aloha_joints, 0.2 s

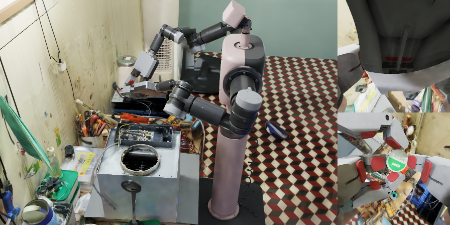R joints -30 83 -155 89 42 -76 -150, 579 -111 273, 42 37 -83, 61 -79 -4, 30. L joints -11 108 43 -73 -28 36 -82, 588 -133 281, 73 -48 -50, -69 -50 -52, 36. Camera 123 1552 1344, 12 -82 -56, -99 -14 0
[-0.183, 1.888, 0.753, -1.269, -0.486, 0.630, -1.423, 0.34, -0.531, 1.443, -2.705, 1.545, 0.738, -1.335, -2.611, 0.28]

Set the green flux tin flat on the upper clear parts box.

[-0.181, 1.897, 0.756, -1.266, -0.488, 0.640, -1.430, 0.02, -0.528, 1.442, -2.704, 1.548, 0.741, -1.340, -2.610, 0.59]
